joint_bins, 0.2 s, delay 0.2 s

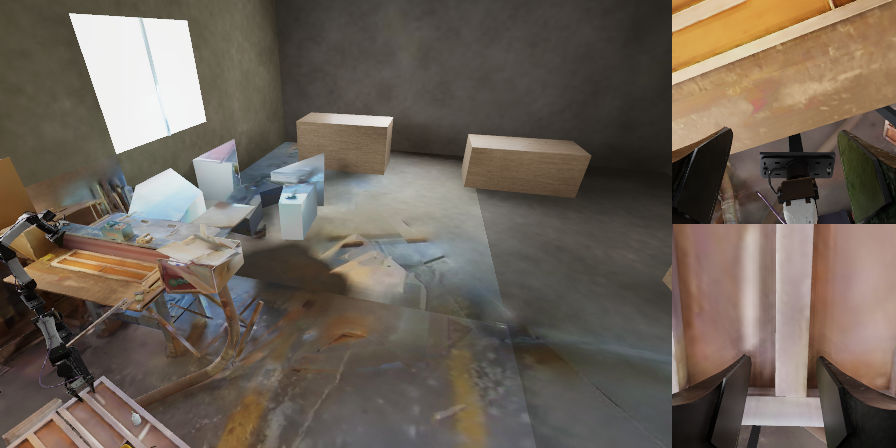R joints -100 147 122 -28 -9 -12, -85 -831 -5, 6 -61 -79, -100 -9 -1, 52. L joints 11 86 110 -88 6 10, 274 272 300, 45 -2 -89, 0 -100 2, 87. Camera -186 -2428 1556, 71 50 -50, 58 -82 0

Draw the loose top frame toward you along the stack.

128 129 129 128 127 127 152 128 128 128 128 128 128 255
